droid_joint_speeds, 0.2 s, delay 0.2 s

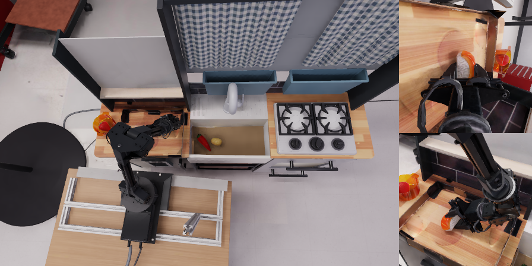R joints -22 23 37 49 69 -61, 235 20 32, -10 75 -65, -4 65 76, 31. Camera 17 -250 850, 27 8 -96, 10 -99 -6

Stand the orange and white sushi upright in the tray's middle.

[-0.01, -0.03, -0.02, -0.03, 0.03, 0.04, 1.00]
